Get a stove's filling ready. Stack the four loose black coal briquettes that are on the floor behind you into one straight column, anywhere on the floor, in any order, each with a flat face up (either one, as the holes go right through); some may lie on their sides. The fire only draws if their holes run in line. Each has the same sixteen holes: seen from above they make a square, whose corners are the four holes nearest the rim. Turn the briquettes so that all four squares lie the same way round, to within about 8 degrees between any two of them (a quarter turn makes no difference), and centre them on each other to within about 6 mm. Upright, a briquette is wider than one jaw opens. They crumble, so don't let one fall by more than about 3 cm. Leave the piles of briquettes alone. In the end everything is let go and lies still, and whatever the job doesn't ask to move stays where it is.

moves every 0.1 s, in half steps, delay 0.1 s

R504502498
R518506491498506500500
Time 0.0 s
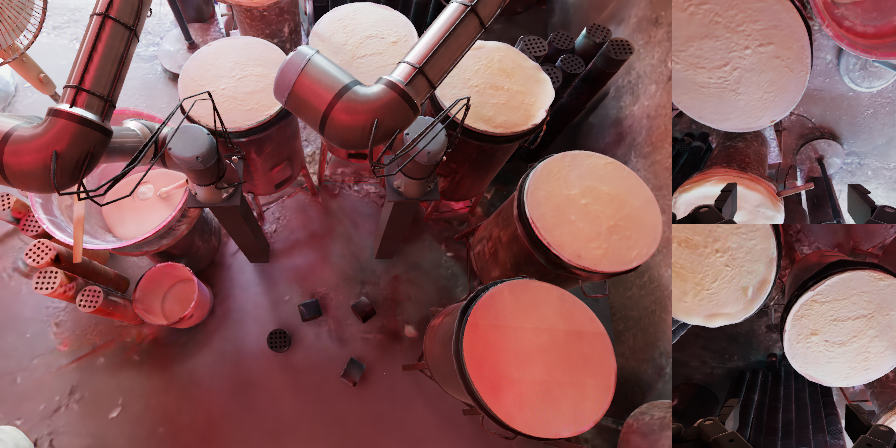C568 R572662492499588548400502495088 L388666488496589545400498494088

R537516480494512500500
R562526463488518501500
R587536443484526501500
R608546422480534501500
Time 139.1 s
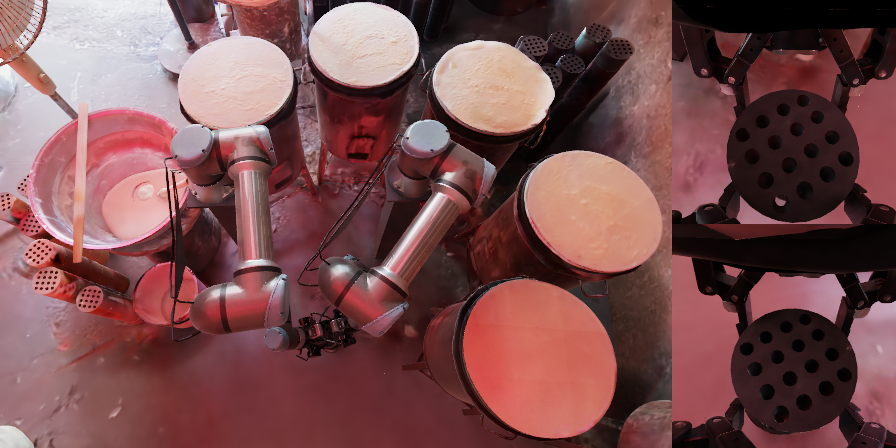C568 R501887293459591487471501596081 L485887288540591511528499404084

R506508498 L512506501
R506508498 L512506501
R504508498 L512506501
R504508498 L512506501
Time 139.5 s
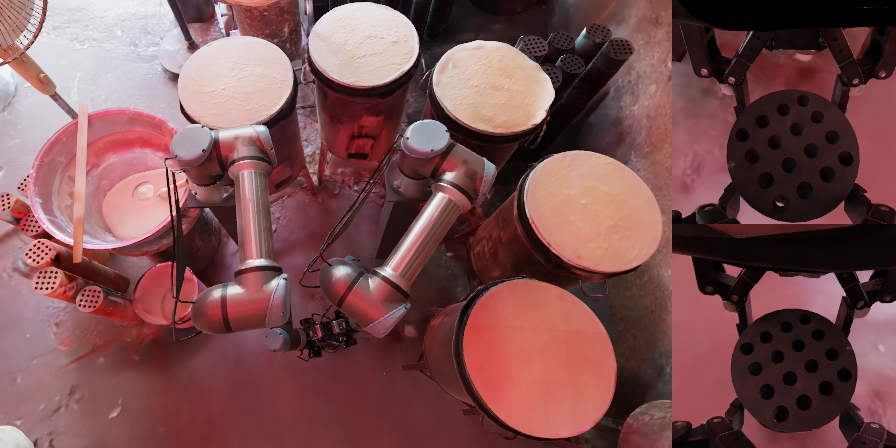C568 R501888292459591487471501596081 L486888288540591511527499404084

R504508498502502500490 L510506501
R504508498 L510506501
R504508500 L510506501
R504508500 L512506501
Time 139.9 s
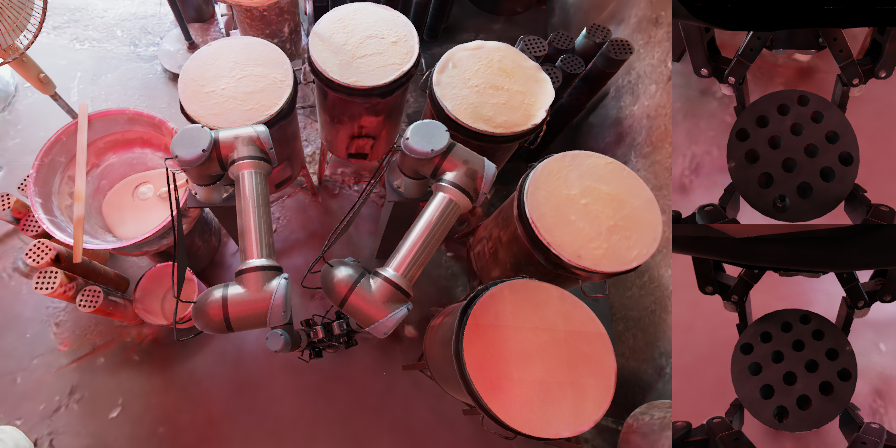C568 R502888291459591488472501596080 L486888287540591511527499404084

R504508500 L512506501
R504506500 L510506503
R502506502 L508504506
R500506502 L508504506
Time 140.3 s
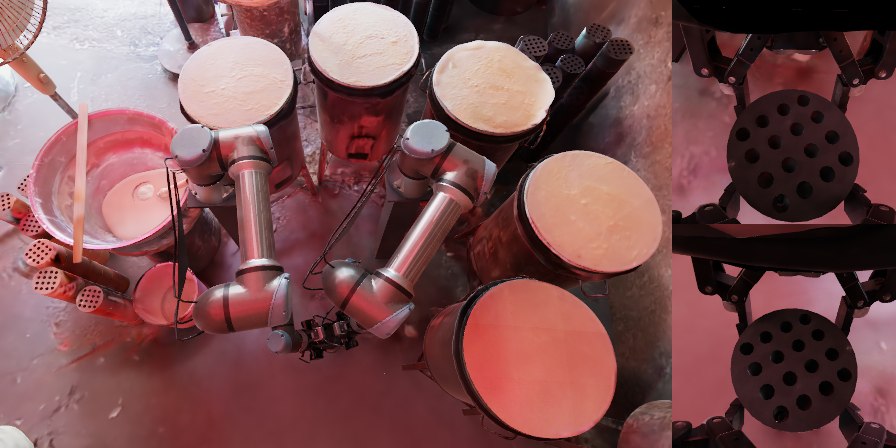C568 R503889291460591488472500596080 L487888286540591511527499404084

R498504504 L506504506
R498504504 L506504508
R498504504 L506502508
R498504504 L506502508
R498504504 L506502508
R498504504 L506502508
R498504504 L506502508
R498504504 L506502508
R498504504 L506502508
R498504504 L506502508
R498506504 L506504508
R500508506502498502490 L506506508502498500490
R500510506 L506508508
R500510506 L506508506502496502490
R500512506502496504490 L506508506
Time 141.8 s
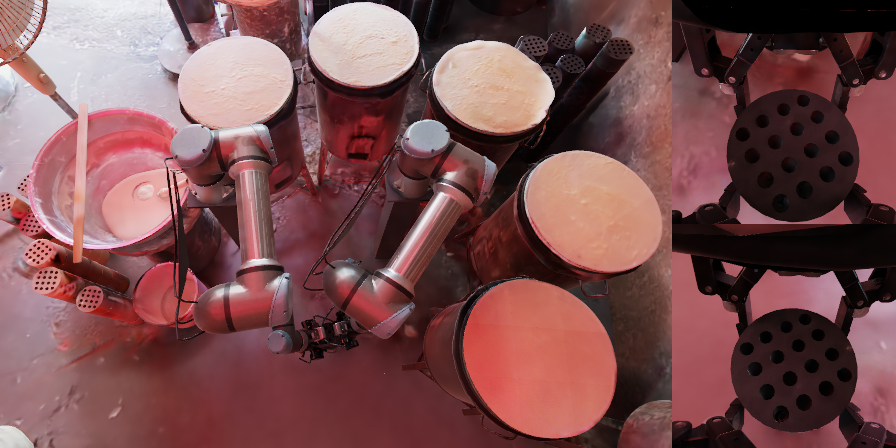C568 R503889291459591488472500596080 L487889287540591511528500404084

R500510506 L504508506502496502490
R500510506 L504508506
R500510504 L504508506
R500512504 L504510506
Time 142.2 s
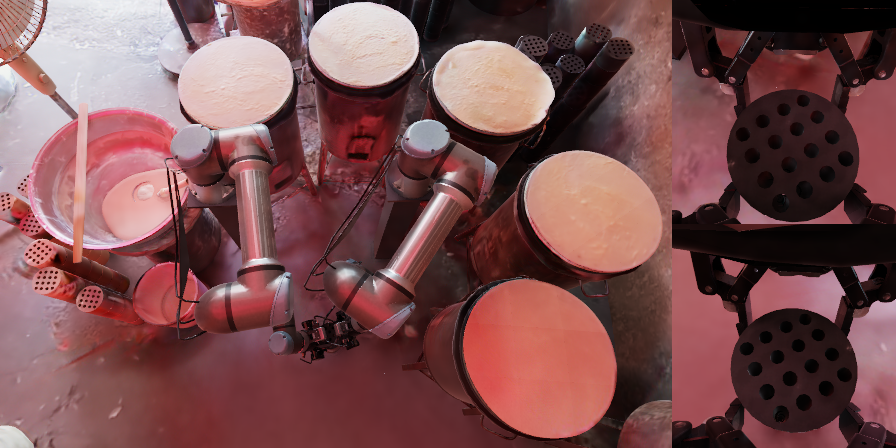C568 R503890291458590488471499596080 L487889286539591512529500404084

R500512504 L504510506
R500512504 L504512506
R500512504 L504510506502498500490
R500510506 L504508506
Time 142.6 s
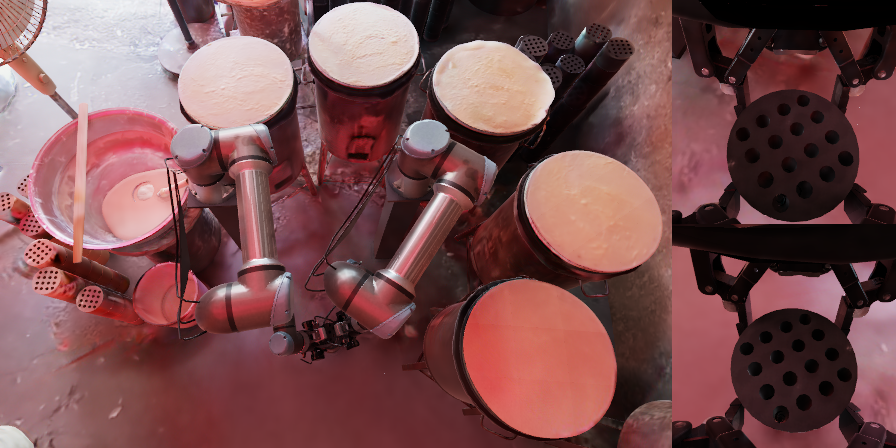C568 R503891291458590488470499595080 L487890286538591512529501404084

R498508506 L502506506
R498506506 L502506508
R498506504 L502504506
R498506504 L502504506
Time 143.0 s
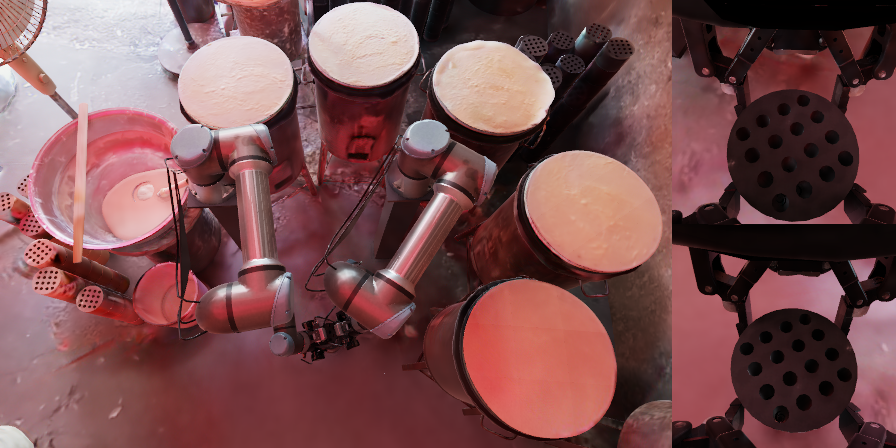C568 R503891291458590488470499595080 L487891286538592513530501405084

R498506504 L502504506
R500504504 L504504506
R500504504 L504504508
R500504506 L504504508
R500504506 L504504508
R500504506 L504504508
R500504504 L504504508
R498504504 L504504508
R500504504502498500514 L502504506502500500514
R500504502502498500508 L502504504502500500505
R502504502502498500508 L500504502502500500505
R502504504502500500508 L498504502500500500505
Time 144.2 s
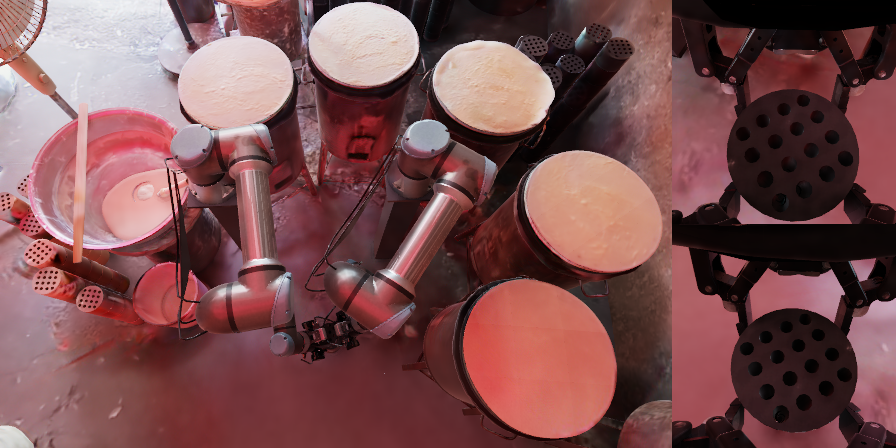C568 R503891291458590487470499595081 L487891286538592513530501405084

R506504504502500500507 L496504502500500500505
R510506507 L494502498
R519502511 L484498495
R525498515 L478494493
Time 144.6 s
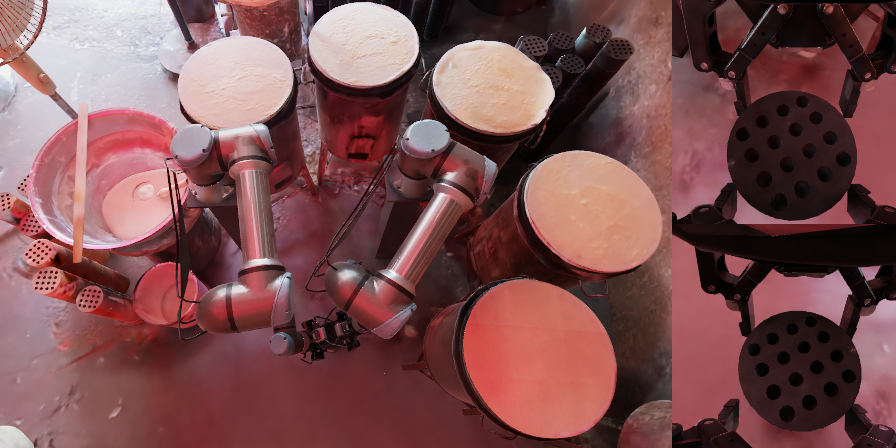C568 R504891291458590487470499595088 L487891287538592513530501405088

R527490517 L475484491
R527482517 L475476489
R525474515 L477468487
R523470515 L479464489
